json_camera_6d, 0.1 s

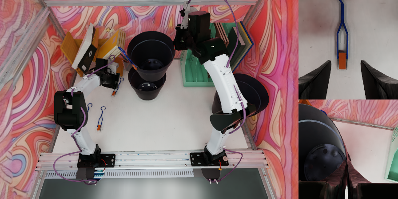R 120 -273 678, -30 -57 77, 95 -17 25, 1. L -234 -91 949, 18 -6 98, 96 25 -16, 48. Camera 849, -1 -50 -86
{"right": {"position": [0.120, -0.273, 0.678], "rotation": [0.012, -0.807, -0.591, 0.955, -0.167, 0.247], "gripper": 0.001}, "left": {"position": [-0.234, -0.091, 0.949], "rotation": [0.231, -0.968, -0.102, 0.955, 0.245, -0.164], "gripper": 0.048}}

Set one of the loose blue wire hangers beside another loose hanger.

{"right": {"position": [0.102, -0.266, 0.681], "rotation": [0.035, -0.820, -0.572, 0.932, -0.180, 0.315], "gripper": 0.000}, "left": {"position": [-0.235, -0.117, 0.949], "rotation": [0.227, -0.954, -0.196, 0.953, 0.259, -0.157], "gripper": 0.048}}
